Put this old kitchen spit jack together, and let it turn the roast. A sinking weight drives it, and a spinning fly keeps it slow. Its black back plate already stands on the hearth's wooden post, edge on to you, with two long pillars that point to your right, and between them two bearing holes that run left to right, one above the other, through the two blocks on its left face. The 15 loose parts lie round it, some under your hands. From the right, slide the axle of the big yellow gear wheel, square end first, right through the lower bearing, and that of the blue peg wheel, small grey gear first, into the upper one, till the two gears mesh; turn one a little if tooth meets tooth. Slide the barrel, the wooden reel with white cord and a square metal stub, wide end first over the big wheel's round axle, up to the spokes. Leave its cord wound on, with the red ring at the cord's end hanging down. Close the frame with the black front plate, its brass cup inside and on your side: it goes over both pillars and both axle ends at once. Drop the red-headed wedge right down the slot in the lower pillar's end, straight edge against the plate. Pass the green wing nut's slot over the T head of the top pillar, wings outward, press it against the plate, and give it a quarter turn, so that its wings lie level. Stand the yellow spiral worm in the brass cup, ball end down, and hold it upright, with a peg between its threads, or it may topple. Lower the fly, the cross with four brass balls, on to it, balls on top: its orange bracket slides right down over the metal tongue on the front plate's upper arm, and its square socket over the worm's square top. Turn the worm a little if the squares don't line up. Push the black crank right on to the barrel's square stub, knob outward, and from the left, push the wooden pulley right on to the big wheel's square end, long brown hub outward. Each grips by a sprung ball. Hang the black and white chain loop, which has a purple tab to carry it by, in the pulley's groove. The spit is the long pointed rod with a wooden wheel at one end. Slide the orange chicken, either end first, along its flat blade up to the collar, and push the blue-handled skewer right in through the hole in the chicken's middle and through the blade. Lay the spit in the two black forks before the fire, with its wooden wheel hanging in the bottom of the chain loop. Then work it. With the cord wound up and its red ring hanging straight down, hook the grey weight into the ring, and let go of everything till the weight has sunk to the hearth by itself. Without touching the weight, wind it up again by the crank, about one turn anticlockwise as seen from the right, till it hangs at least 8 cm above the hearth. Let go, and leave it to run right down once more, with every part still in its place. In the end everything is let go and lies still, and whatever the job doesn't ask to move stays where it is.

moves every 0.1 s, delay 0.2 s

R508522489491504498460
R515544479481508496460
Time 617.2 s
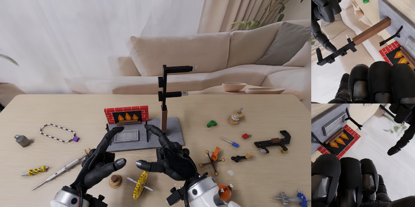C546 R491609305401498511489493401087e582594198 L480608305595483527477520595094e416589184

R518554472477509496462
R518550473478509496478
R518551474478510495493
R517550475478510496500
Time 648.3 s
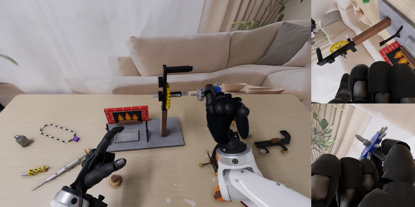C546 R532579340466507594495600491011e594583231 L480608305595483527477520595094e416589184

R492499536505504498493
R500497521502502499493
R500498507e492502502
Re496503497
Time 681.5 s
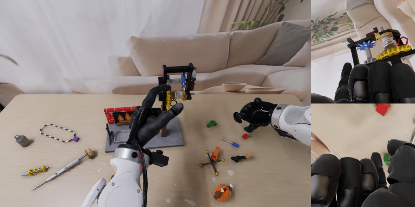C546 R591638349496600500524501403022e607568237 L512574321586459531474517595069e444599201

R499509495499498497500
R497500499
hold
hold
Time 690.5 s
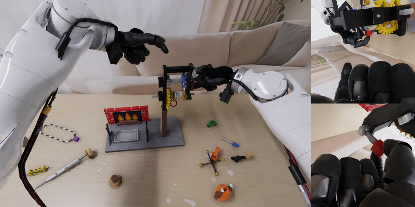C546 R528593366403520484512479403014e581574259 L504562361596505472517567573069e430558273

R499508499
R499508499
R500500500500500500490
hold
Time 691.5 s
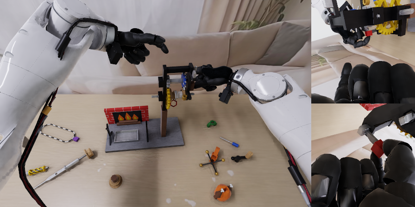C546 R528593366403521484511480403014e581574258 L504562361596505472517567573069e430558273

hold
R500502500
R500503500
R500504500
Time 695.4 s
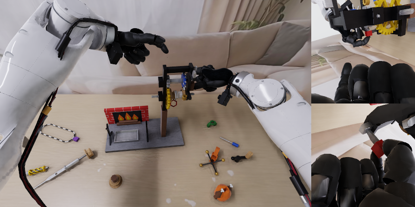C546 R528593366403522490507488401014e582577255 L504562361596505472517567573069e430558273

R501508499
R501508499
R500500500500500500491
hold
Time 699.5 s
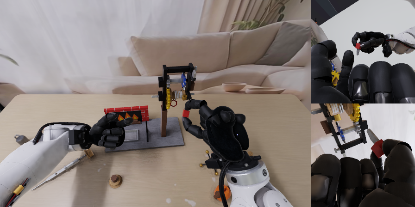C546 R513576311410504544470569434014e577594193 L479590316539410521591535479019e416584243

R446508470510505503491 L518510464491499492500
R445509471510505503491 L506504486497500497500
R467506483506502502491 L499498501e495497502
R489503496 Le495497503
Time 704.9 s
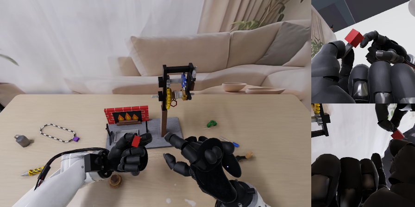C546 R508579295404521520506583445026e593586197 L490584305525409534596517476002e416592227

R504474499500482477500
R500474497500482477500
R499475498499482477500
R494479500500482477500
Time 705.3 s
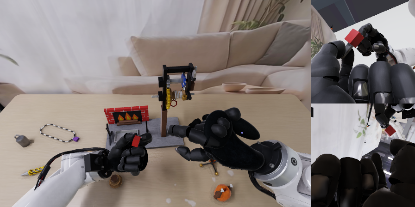C546 R510571294415552493548572450026e607575212 L490584305525409534596517476002e416592227

R489484502500482476500
R480494509499484475500e494474569
R472502514500486474500e482474574
R461512517500486473500
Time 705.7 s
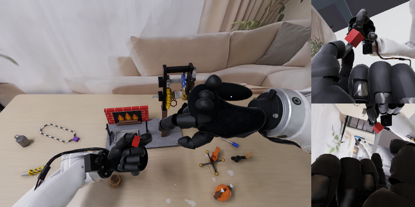C546 R506566295442576472580548464026e608566235 L490584305525409534596517476002e416592227

R455517520500487473500
R472510512500493485500
R491502504500498496500
hold
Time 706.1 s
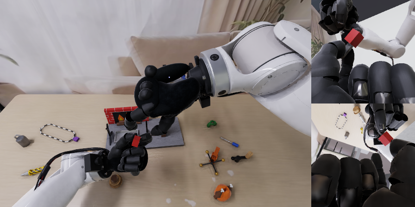C546 R491571301475590465596518479026e598558259 L490584305525409534596517476002e416592227

hold
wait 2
R496507496502500499500
R494513494503501498500
R494512492
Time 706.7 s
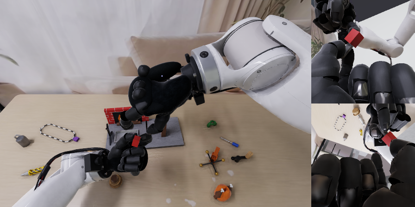C546 R491573301476591466596517478026e596558261 L490584305525409534596517476002e416592227

R495510493
R496510495501500500500e504497498
R497508495e505494499
R499507496
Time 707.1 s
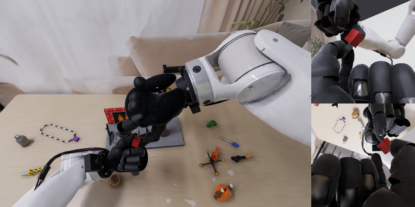C546 R489577299476592468596517478026e596560259 L490584305525409534596517476002e416592227

R498506497
R498506497
R498507497
R498506497e503494500
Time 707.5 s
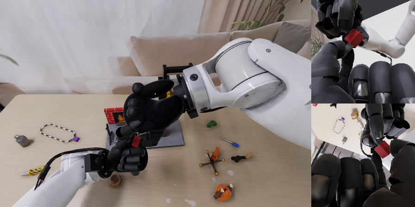C546 R489580298477592468596516478026e597559259 L490584305525409534596517476002e416592227

R498504497e504493501
R500502499
hold
hold
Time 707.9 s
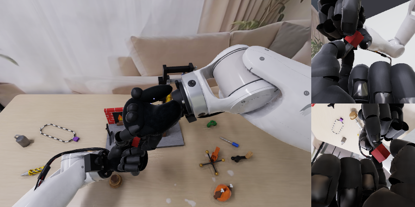C546 R488582297477592468596516478026e598558259 L490584305525409534596517476002e416592227

hold
R500500500501500500473
R500500500501500500473
R501500500500500500494
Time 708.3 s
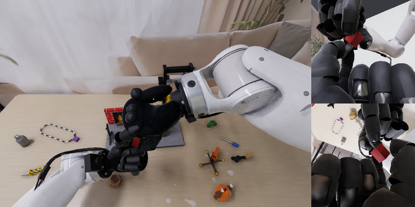C546 R488581297477592468596517478011e598558259 L490584305525409534596517476002e416592227

R501500500500500500494
R500500500500500500494
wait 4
L500500500500500500516
L500500500500500500516
L500500500500500500509
hold
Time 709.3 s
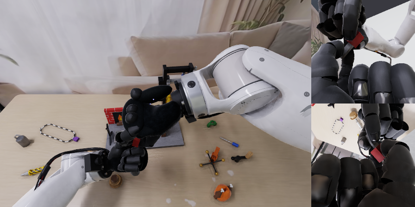C546 R488581297477592468596517478011e598558259 L490584305525409534596517476012e416592227

hold
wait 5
R505483514498505512494 L497513495500500500540
R509467527496510524494 L494525490500500500540
R518464537494515527494 L490524498503499505532
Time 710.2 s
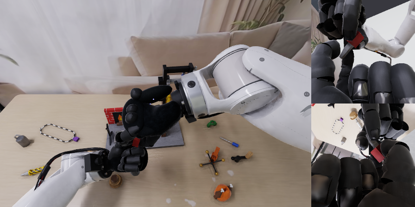C546 R488578298470590468594523477011e599559257 L489585305524409534596517477035e416592227

R520465536492515527494 L487515508507498510518
R534476533486518517494e520493481 L483492526514496516508
R547486530480520508494e527481479 L483475537518496521500
R555500525478518497494 L482464543521495522500
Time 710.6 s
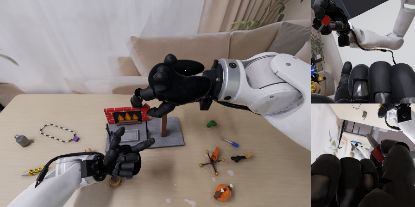C546 R497564312433567467573549452011e605560249 L485592307536411526593532481067e412589231

R556507518476516492494 L484463542521495522500
R558511516476515488494 L490467541521496523500
R557513515476514487494 L495468542521496523500
R556513517476515489494 L504472542520496522500
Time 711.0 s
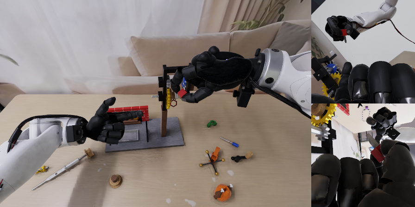C546 R520565320431561461560520423011e614551242 L479579324564423505577564501068e406579243

R556514520475515490494 L510475542520496522500
R546520531479516496494 L520478541520496522500
R535523541483518503494 L527479541520496522500
R513529545491517511494 L533482540520496522500
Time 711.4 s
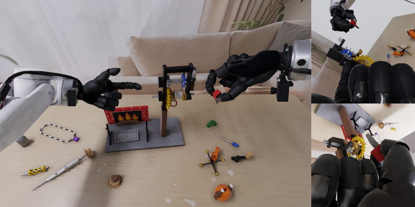C546 R541571329429555457542484411011e615547242 L482571341586450492550582527068e406567256

R498530551500516517494 L536483540520496522500
R485533548504513520494 L538484539520497522500
R481533547506513520494 L538484539520497522500
R479530544507512519494 L523489523511498512500
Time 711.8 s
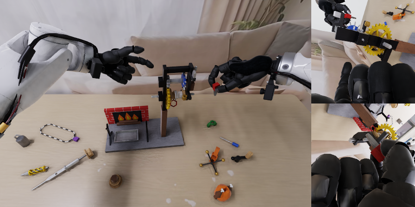C546 R542582349411535472525488404011e607555249 L495566358598485488520583553068e414557268

R479527541507511518494 L508494506503500503500
R477518526504508512494 L498501502
R474511511501504505494
R484502503
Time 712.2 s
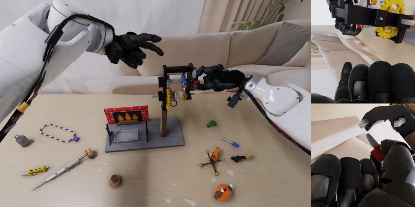C546 R531592364402514488512502401011e595565256 L501563364599496488510579561068e420551273

R494501500
hold
hold
hold
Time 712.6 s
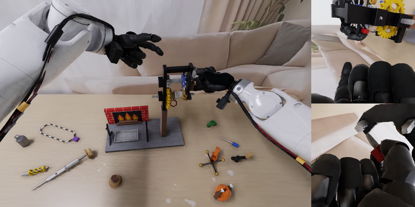C546 R527592365401513490511503401011e591567258 L501563364599497488510579561068e420551273

R498503500496497496494
R496504501492494492494
R497502503496496495494
R499503502
R500506500
R500505500
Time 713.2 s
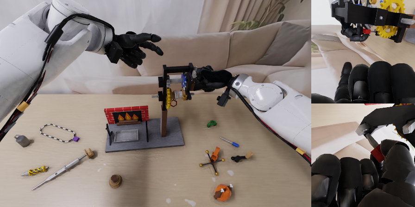C546 R527594365403519483516496401011e590565260 L501563364599497488510579561068e420551273

R499505500
R500500500
hold
hold
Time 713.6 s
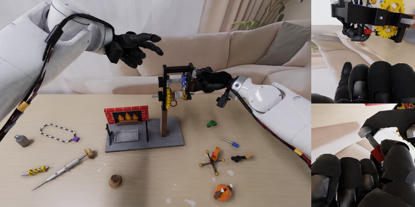C546 R527595365403518483516496401011e589565261 L501563364599497488510579561068e420551273

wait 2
R498501500
R498503500
R498504500
R499505500
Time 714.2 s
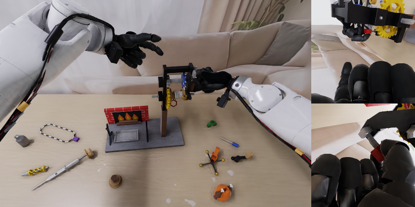C546 R526595365403519483516496401011e589565261 L501563364599497488510579561068e420551273

R499505500
R499505500
R499503500
R500502500
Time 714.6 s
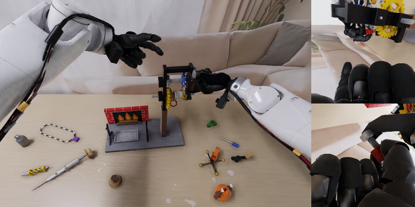C546 R526596365403519483516496401011e589566261 L501563364599497488510579561068e420551273

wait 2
R500501500501500501514
R500501500501500501513
R500501500500500500506
hold
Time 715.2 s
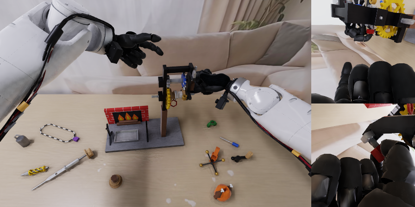C546 R526597365403518483516497401015e588566261 L501563364599497488510579561068e420551273

hold
hold
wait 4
R512492503500500500508 L493499478499489498460
R525485505500500500508 L486498456499478497460
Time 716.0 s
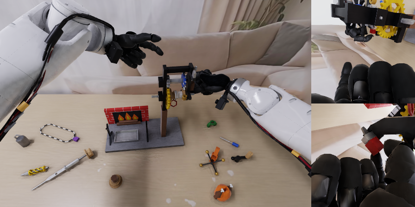C546 R526597365403518483517496401016e589565261 L501563364599497488510579561068e418555271

R533495506503501491500 L484502439499476496481e458552446
R531510503505500481500 L485503436499476495500e454528448
R523524499506498474500 L483518439499476497500e463526447
R516531497508497471500 L483533436497474498500e477537439
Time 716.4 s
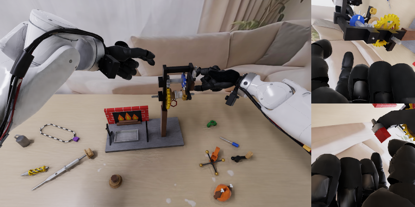C546 R537597366407532483517497401023e592562261 L496562350598490518497579561026e408567257

R512534496508497470500 L484550437496476498500e484539435
R512534495507497470500 L485558441496478497500e487534435
R512533495508496470500 L489563450496483497500e489523444
R512534495508496470500 L495558461496489498500
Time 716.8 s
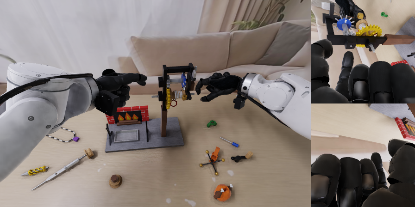C546 R544612365432572486520500402023e596559259 L489575332587487548481580557026e401576240

R511535494507497471500 L495554470497490499500
R510535494507497471500 L495554471497489498500
R511536494507497470500 L495554471497489498500
R511537494507497470500 L495555472497489498500
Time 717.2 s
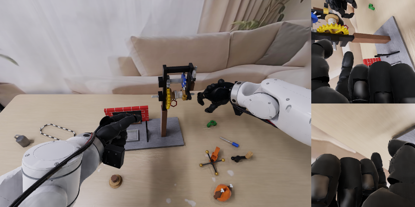C546 R551627364471595495524502403023e598558259 L486596320577485562474582551026e399583223

R508538493507496471500 L494556472497489498500
R509539492507496470500 L494556472497489498500
R504525493503498483500 L497535481497494499500
R498510495499500497500 L500514491
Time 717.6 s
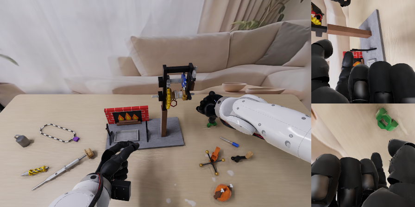C546 R557641363516598507529502404023e595560260 L483617310565484574468583546026e401586212

R502500500
hold
hold
hold
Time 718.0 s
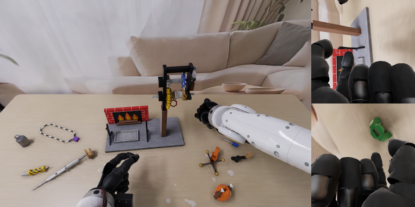C546 R557644362519598506530500405023e593562260 L483620308564485575468584544026e402587210

R502502502
R503505502
R502506501
R501507500500499500500
R501508501
R502507500
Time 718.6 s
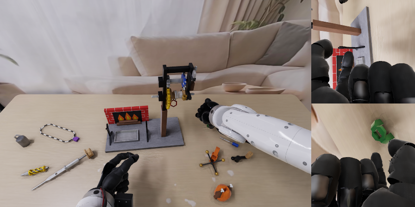C546 R557645363518598507530501404023e592562261 L483620308564485575468584544026e402587209

R502508499499499499500
R502509500
R501508500
R501508499
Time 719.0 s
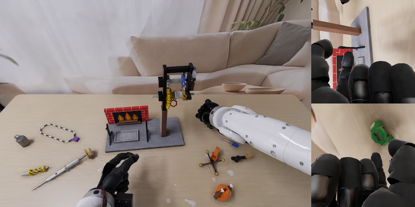C546 R558647364519598507530501405023e591563261 L483620308564485575468584544026e402587209

R501509499
R501508499
R501508499
R501509499
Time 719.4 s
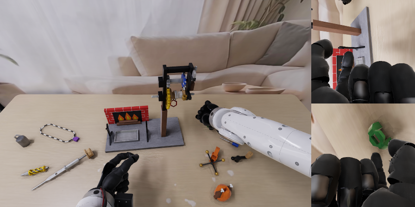C546 R559650364519598507530501405023e590564261 L483620308564485575468584544026e402587209

R501508498
R502508498
R501509499
R501508498
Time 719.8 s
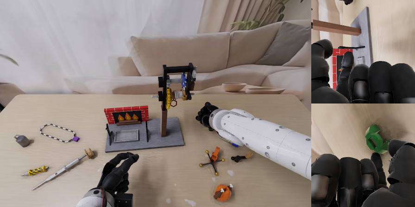C546 R559652364519598507530501405023e588565262 L483620308564485575468584544026e402587209

R500505498
R500503499
R499502499
R500502498
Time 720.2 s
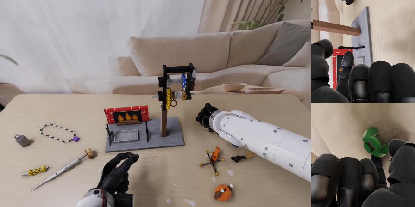C546 R560653364519598507530501405023e588565262 L483620308564485575468584544026e402587209

R500502498
R500502499
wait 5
R500500500
hold
hold
hold
R500500500500500500475
R500500500500500500475
hold
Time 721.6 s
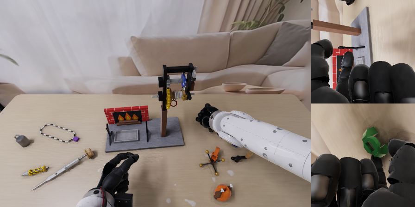C546 R560654364519598507531500405008e588565262 L483620308564485575468584544026e402587209

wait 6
R500485500
R500471500
R487467492498503509497
R474471482495507518497
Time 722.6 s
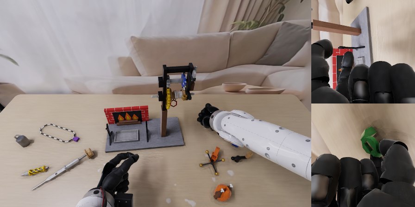C546 R561649363520598506530500405008e591564260 L483620308564485575468584544026e402587209

R466481472492509523497
R463489468491510526497
R463493466490510527497
R464494466490511527497
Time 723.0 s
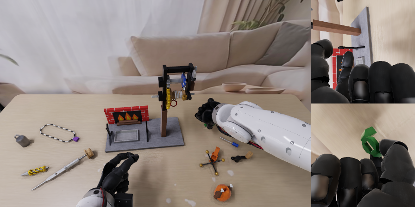C546 R549641353489599494517496402008e598563255 L483620308564485575468584544026e402587209

R465494467491512527497
R464494466491511527497
R465494465490511526497
R465494465490511526497
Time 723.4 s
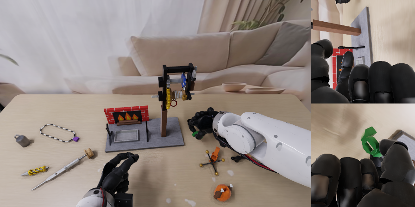C546 R534639339449585485504485401008e602567247 L483620308564485575468584544026e402587209

R467494468490512527497
R469494470490512526497
R474494475490513525497
R476493479490514525497
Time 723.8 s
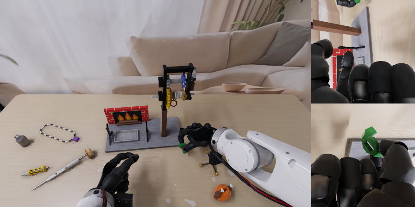C546 R520637326418556486495469405008e604572238 L483620308564485575468584544026e402587209

R479493483489514525497
R480493485489514525497
R484493490489515524497e488520475
R485493492488515524497e485520475
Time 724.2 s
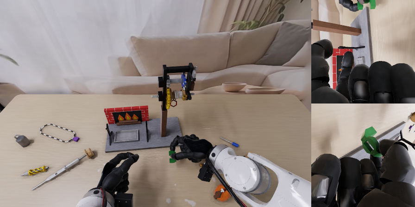C546 R511634319402521499490451413008e602579228 L483620308564485575468584544026e402587209

R488491495488516525497
R490491497489516524497
R491491499488516523497
R492491500488516523497
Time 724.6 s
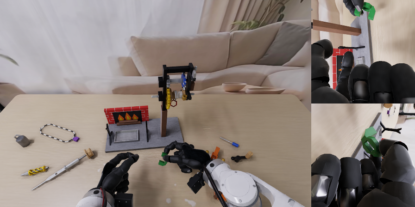C546 R506631316403487521492434426008e596586219 L483620308564485575468584544026e402587209

R493490502488516523497
R493491502487516523497
R493490502488516524497
R493490502488516524497
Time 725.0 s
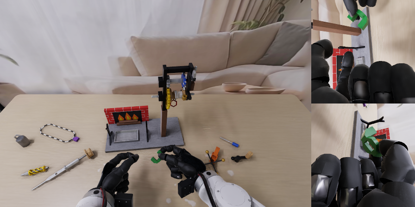C546 R503628317420464548502419441008e587592211 L483620308564485575468584544026e402587209

R494491502487517523497
R494490503488517523497
R493490502488516523497
R494490502488516523497
